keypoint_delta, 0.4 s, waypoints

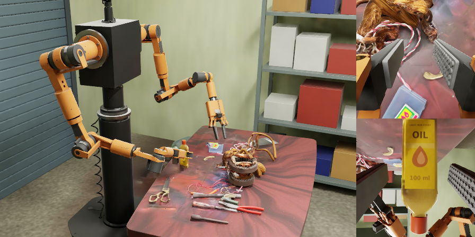R 28 858 1843, 32 42 85, -94 0 35, 69. L 220 810 1948, 18 84 -52, -94 0 -33, 37. Camera 939, 0 34 94, 100 0 0

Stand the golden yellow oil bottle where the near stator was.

R497496491504499498496497502 L500500500496500498505500502
